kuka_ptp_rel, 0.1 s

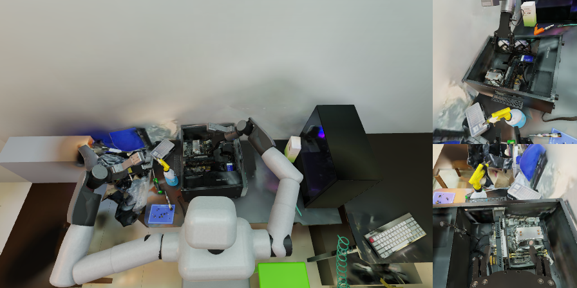R joints 85 24 -85 -57 47 21 62, 554 33 265, 5 73 -68, 100 -3 3, 67. L joints -89 105 74 -116 -47 24 -64, 373 319 366, 50 -52 -69, -85 -42 -31, 23. Camera -120 5 1346, 53 -1 -85, -2 -100 0

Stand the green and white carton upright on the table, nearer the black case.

R: PTP_REL {A1 -1.47, A2 3.45, A3 1.31, A4 -4.42, A5 1.11, A6 1.57, A7 -4.62}
R: GRIP(70.4)
L: GRIP(23.5)
